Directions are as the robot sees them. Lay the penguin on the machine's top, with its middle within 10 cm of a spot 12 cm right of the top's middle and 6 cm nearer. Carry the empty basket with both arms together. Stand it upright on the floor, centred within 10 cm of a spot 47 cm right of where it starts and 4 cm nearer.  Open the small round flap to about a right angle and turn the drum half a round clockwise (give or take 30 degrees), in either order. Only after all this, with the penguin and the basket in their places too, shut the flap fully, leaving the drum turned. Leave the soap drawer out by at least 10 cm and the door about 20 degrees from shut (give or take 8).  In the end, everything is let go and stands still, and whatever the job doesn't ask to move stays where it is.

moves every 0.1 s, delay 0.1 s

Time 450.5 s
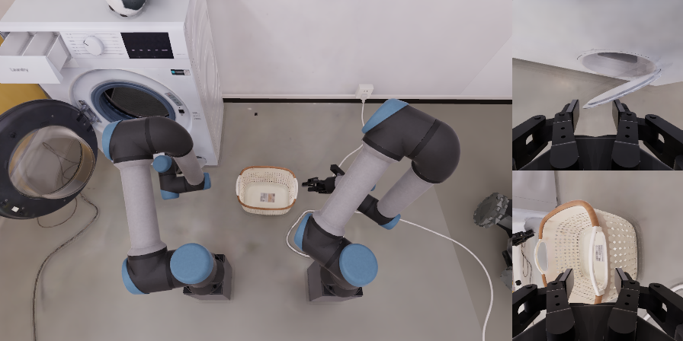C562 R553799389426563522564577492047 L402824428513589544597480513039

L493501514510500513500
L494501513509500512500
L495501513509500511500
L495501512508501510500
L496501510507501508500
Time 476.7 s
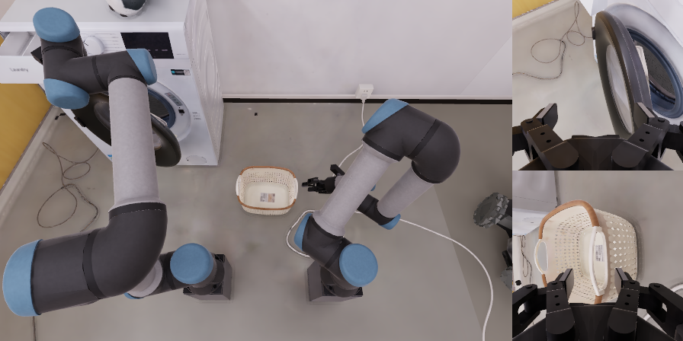C562 R553799389426563522564577492047 L366658397464591522553500585085

hold
hold
hold
hold
hold
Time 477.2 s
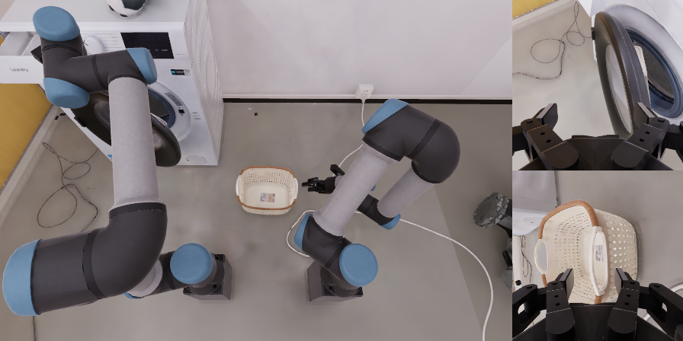C562 R553799389426563522564577492047 L367657398464591522553500585085

hold
hold
hold
hold
hold
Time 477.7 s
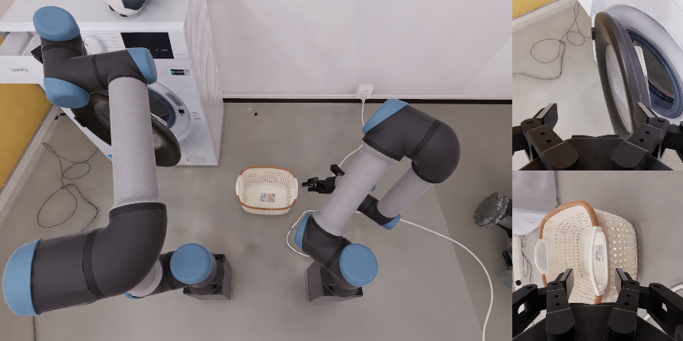C562 R553799389426563522564577492047 L367657398464591522553500585085

hold
hold
hold
hold
hold
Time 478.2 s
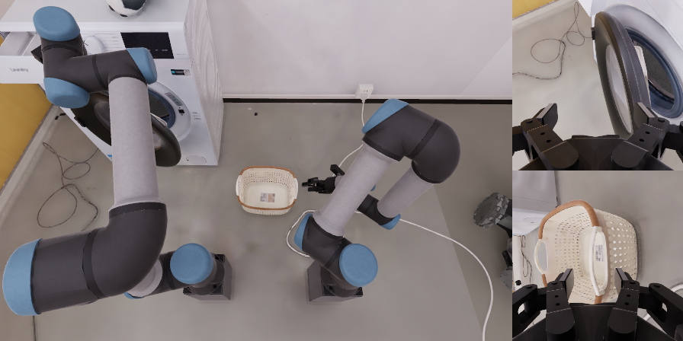C562 R553799389426563522564577492047 L366657398464591522553500585085

done
